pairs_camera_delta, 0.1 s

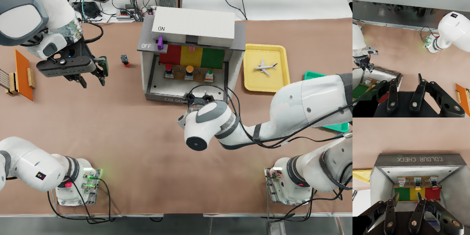R 102 -116 909, 11 -58 80, -99 -10 7, 56. L -267 -111 631, 3 51 86, -99 14 -4, 52. Camera 1042, -1 -35 -94

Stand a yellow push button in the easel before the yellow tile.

R: position x=+2 y=+11 z=-14 rotation rx=-0.6 ry=-0.4 rz=+0.2 grip=+1 | L: position x=+0 y=+0 z=+0 grip=-1
